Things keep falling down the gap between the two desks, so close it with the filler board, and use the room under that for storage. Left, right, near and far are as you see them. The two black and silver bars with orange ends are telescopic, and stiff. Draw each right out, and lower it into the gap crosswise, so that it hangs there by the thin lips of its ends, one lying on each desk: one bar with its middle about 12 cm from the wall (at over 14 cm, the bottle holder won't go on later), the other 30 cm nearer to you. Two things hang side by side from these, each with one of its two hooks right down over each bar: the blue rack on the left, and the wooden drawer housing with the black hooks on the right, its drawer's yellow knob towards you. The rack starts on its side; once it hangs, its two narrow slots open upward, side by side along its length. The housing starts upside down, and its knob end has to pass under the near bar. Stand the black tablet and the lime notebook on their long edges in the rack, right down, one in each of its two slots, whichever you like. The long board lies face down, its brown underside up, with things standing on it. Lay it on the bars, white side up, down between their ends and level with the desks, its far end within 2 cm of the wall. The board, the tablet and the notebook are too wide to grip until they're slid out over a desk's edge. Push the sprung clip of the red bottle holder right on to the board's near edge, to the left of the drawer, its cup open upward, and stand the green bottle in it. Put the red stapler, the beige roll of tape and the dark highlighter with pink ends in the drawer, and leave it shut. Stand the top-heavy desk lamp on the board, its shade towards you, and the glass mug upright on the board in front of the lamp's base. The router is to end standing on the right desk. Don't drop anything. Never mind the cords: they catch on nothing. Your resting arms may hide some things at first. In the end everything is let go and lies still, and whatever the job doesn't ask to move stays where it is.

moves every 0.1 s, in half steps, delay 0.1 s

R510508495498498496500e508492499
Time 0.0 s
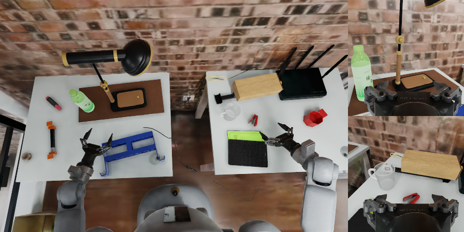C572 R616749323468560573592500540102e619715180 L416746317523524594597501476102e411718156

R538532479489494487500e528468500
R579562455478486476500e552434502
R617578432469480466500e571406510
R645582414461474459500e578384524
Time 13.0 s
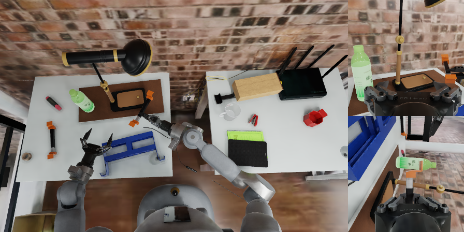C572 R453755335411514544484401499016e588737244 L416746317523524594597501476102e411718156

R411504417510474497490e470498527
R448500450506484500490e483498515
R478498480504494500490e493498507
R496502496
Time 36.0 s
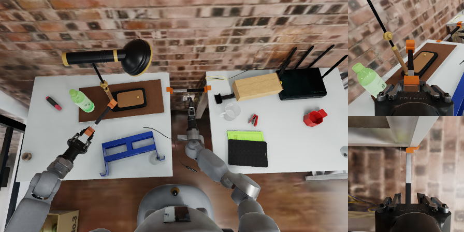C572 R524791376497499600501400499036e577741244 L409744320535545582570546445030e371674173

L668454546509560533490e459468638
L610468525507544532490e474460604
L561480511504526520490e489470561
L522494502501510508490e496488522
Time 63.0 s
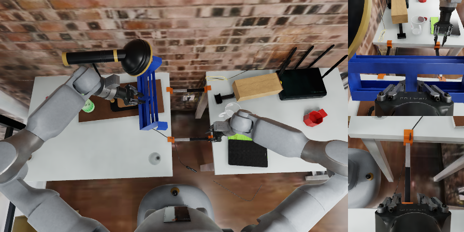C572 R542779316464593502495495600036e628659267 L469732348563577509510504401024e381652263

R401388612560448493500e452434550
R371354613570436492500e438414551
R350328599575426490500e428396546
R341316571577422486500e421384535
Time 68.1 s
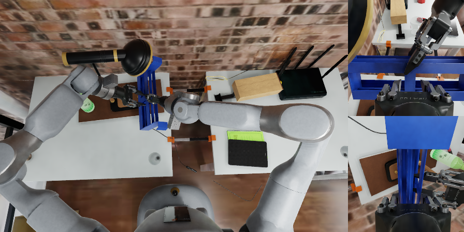C572 R472726349446569548419442492046e585625288 L466729347563577509509503400045e380651262

L446434496
L468462501
L488488505
hold
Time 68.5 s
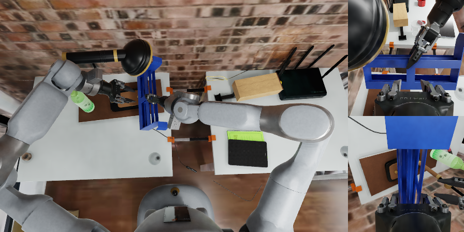C572 R472726349446569548419442492046e585625288 L458719347564577509510504401045e377648257

hold
R510516501500500496490e500508504
R535558505499502482490e497528512
R571612508497504466490e494554525
R597644508496506456490e492574531
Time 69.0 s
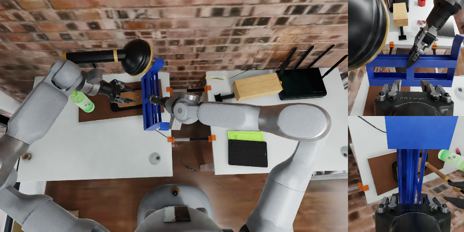C572 R478733350453574548413451492046e585628290 L457719347563577509510504401045e377648257

R615656507498506450490e492588531
R623648504500506448490e492592527
R616626499500508452490e492586521
R594594494501506462490e493572515
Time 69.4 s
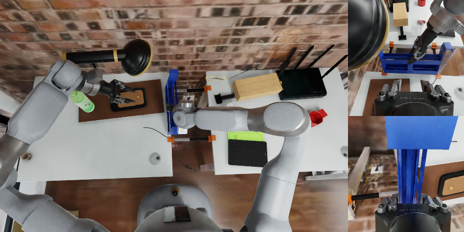C572 R502762352485585550401485496046e584644295 L457719347563577509510504401045e377648257

R556558495500502476490e495546508
R522524496499502490490e496520502
R504506500
hold
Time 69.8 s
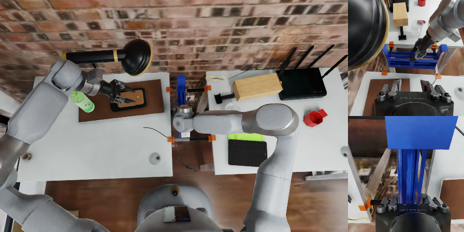C572 R512773351499586550400500498046e583652297 L457719347563577509510504401045e377648257

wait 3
R502498504
R504494506
R502526504
R502556504
R504566496e496556504
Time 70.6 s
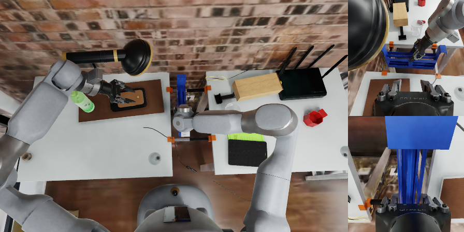C572 R512775352499586551400499498046e582655297 L458719346563577509510504401045e377648257

R506566498e498558502
R504570500
R502564500
R504566498
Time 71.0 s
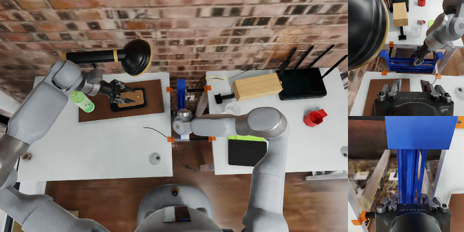C572 R512789352499586551400499498046e580665297 L458719346563577509510504401045e377648257

R502570502
R504566498e495560492
R504556498e501556490
R504548500
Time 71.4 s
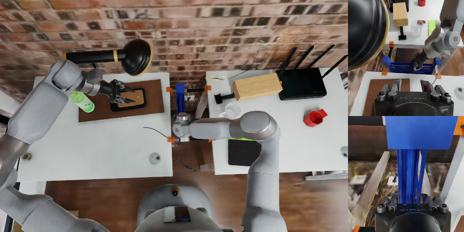C572 R512801352499586551400500498046e578675297 L458719346563577509510504401045e377648257

R504540500
R500532500
R502528500
R502522500e507530491
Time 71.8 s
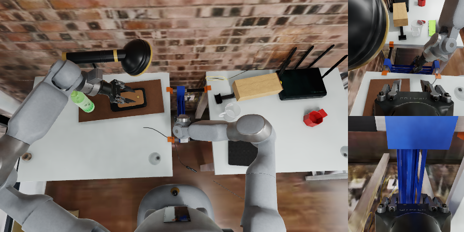C572 R512808352499586551400500499046e577681296 L458719346563577509510504401045e377648257

R502514500e511528489
R504514496
R504514500
R502516500
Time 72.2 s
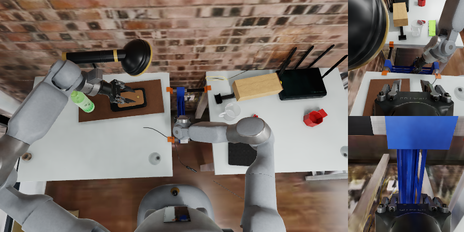C572 R513812352499586551400500498046e577686295 L458719346563577509510504401045e377648257

R498516500
R500512498e507520491
R502506498e509516493
R504504498
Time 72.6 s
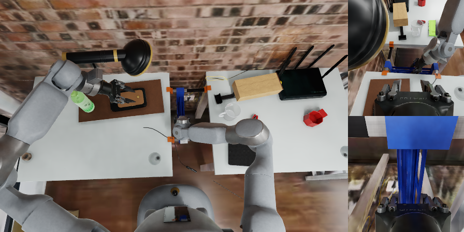C572 R512814352499586551400500498046e577688294 L458719346563577509510504401045e377648257

hold
hold
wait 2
R502500500500500500519
R502500500500500500519
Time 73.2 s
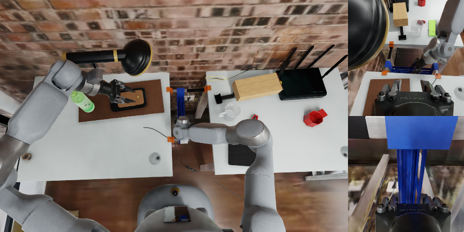C572 R512814352499586551400500498046e578689293 L458719346563577509510504401045e377648257

R500500500500500500517
R500500498500500500505
hold
hold
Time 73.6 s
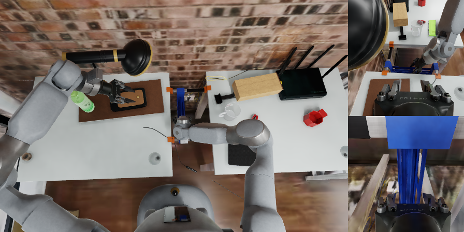C572 R513814352499586551400500498063e578688293 L458719346563577509510504401045e377648257

hold
R501468482
R501436462
R496420454
R494420450
R493452468
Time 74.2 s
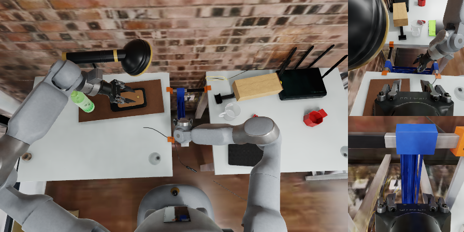C572 R514800344500586551400500499063e583682294 L458719346563577509510504401045e377648257

R493484487
R500502494
hold
hold
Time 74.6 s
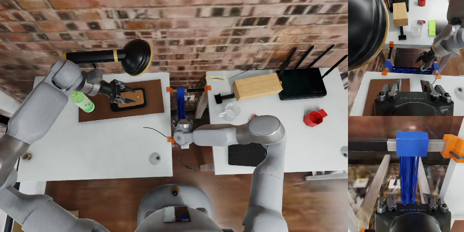C572 R513798343499586551400500498063e587678294 L458719346563577509510504401045e377648257

R514456501503504510500
R526412504508510519500
R531384510512512523500
R524386502510508523500
R524388502510508525500
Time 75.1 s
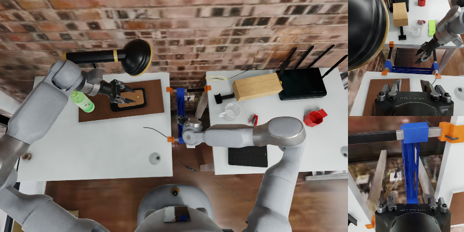C572 R518781344492583556401487505063e600671289 L458719346563577509510504401045e377648257

R529386506510510525500
R535390505510510525500
R541390509512510527500
R557406509514514529500
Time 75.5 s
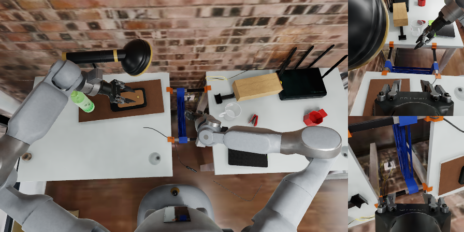C572 R525758346482576563405469510063e617663277 L458719346563577509510504401045e377648257

R569418510515514531500
R573448510512512529500
R573468512510512525500
R563484507508512521500
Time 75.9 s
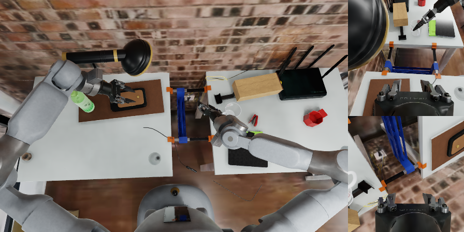C572 R540743349473563572417447515063e635661256 L458719346563577509510504401045e377648257

R563492509510510521500
R569498510510510521500
R577504512508512519500
R575504510508512519500
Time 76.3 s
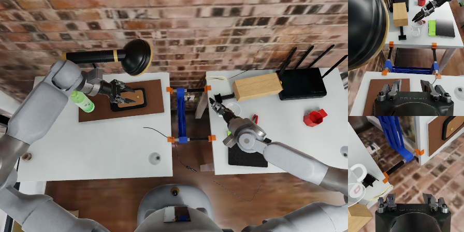C572 R550741351469554578426435516063e641663243 L458719346563577509510504401045e377648257

R577506510508512521500
R577508510508512519500
R577508510508512519506
R577506510508512521506
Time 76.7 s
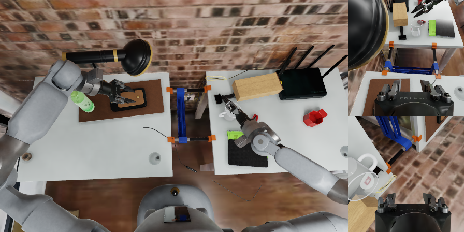C572 R564740353467544584438423516064e644664232 L458719346563577509510504401045e377648257

R577508510508512519500
R577508512508510519506
R577508512508510521505
R579510512508512519500
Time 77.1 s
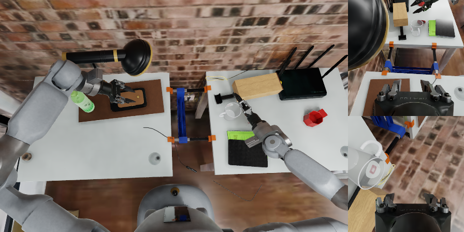C572 R578740356467532589453413514071e645664227 L458719346563577509510504401045e377648257

R575516508507512517506
R575520508508510519505
R573524508508510519500
R569534510507510517500
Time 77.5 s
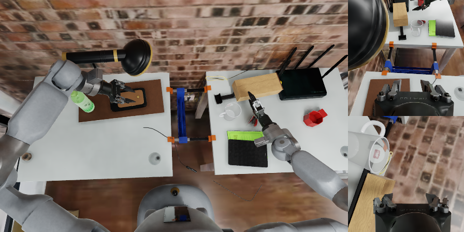C572 R593741358470521593469406511077e645665226 L458719346563577509510504401045e377648257

R563544509507510517500
R565550509508510519500
R538534503503506510500
R534542503503504508500
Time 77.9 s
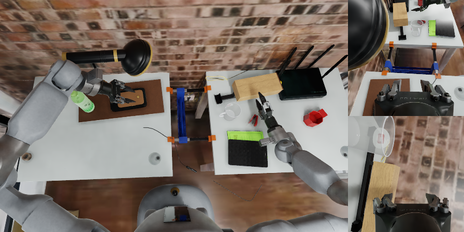C572 R605747360474512596483402507077e644670232 L458719346563577509510504401045e377648257

R539548507507506513500
R546564504505508514500
R532546501503504508500
R524538502500502506500
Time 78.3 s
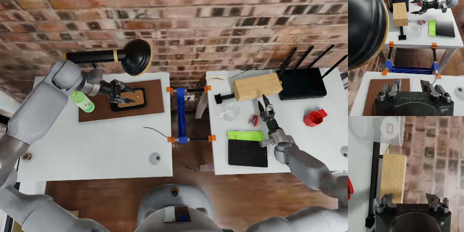C572 R613755362477505597492400504077e641676239 L458719346563577509510504401045e377648257

R522532504503504508500
R518532505502504506500
R514526503502502504500
R512520503502502504500
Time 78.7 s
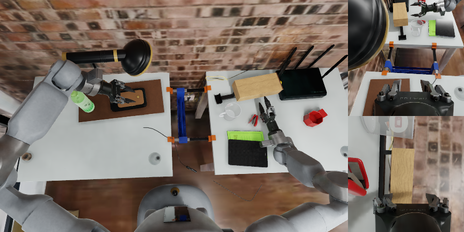C572 R617762362479503598497400502077e638681243 L458719346563577509510504401045e377648257

R510518501
R506514502502502504500
R508512503
R506512502
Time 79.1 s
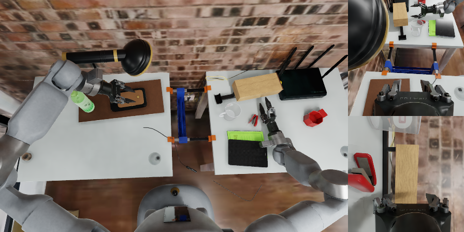C572 R619765362481502598500400501077e637684245 L458719346563577509510504401045e377648257

R508510501502500502500
R506508502
R500504502
hold
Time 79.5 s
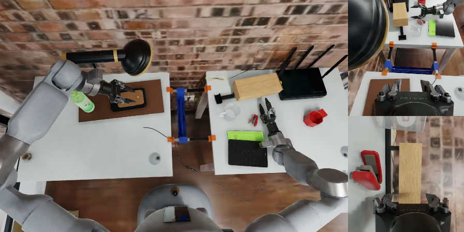C572 R620767363481501598500400501077e636687246 L458719346563577509510504401045e377648257

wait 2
R500496504
R501496508
R495496537
R489498559
R486494553
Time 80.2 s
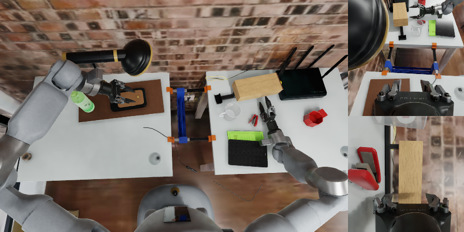C572 R620767367481501598501400501077e635688248 L458719346563577509510504401045e377648257

R491498543
R495502539
R493498537
R496498530
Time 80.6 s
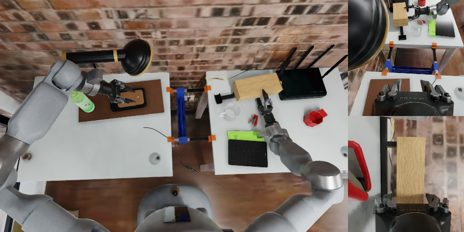C572 R617766376481500598501400501077e631690252 L458719346563577509510504401045e377648257

R498498524
R497500514
R497500512
R499502512
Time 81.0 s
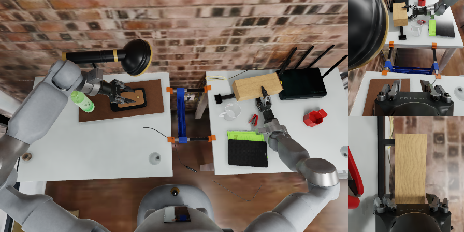C572 R617766380481500598501400500077e629691255 L458719346563577509510504401045e377648257

R497500516
R497500516
R497498514
R499500508500502500460
